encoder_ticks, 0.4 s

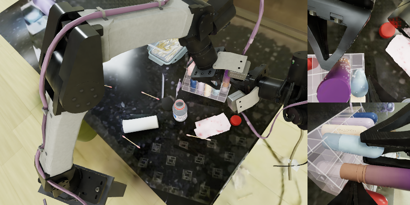R joints 18 117 48 38 -42 -110, 395 -64 67, 40 83 -39, 19 34 92, 0. L joints -35 131 110 -56 25 60, 363 -28 83, -9 -45 -89, -99 14 3, 19. Camera 52 -1 554, 39 26 -88, 28 -95 -15
2255,3376,2590,2476,1571,792,0,1652,3544,3296,1406,2330,2733,19

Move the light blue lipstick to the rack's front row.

2253,3386,2578,2436,1593,799,0,1653,3554,3287,1414,2329,2735,6
